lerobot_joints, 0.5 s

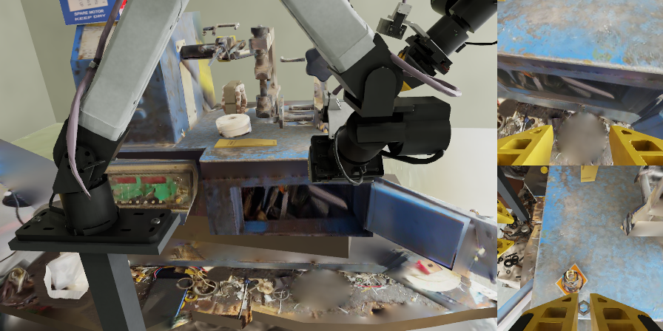R joints 12 106 74 -47 -44 -76, 337 -118 373, -2 72 -70, 100 4 2, 7. L joints -77 126 72 -40 -50 -89, 205 -8 261, 74 21 -64, 21 -97 -8, 38. Camera -409 4 545, 90 19 -40, 17 -98 -9
{"right_j1.pos": 12.4, "right_j2.pos": 106.3, "right_j3.pos": 73.7, "right_j4.pos": -46.6, "right_j5.pos": -44.1, "right_j6.pos": -75.9, "right_grip.pos": 7, "left_j1.pos": -77.1, "left_j2.pos": 125.6, "left_j3.pos": 71.9, "left_j4.pos": -39.9, "left_j5.pos": -49.8, "left_j6.pos": -88.5, "left_grip.pos": 40}

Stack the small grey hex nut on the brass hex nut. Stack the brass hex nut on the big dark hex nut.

{"right_j1.pos": 14.5, "right_j2.pos": 106.4, "right_j3.pos": 69.6, "right_j4.pos": -42.5, "right_j5.pos": -43.9, "right_j6.pos": -72.8, "right_grip.pos": 2, "left_j1.pos": -79.1, "left_j2.pos": 122.9, "left_j3.pos": 69.3, "left_j4.pos": -39.8, "left_j5.pos": -50.7, "left_j6.pos": -91.9, "left_grip.pos": 39}
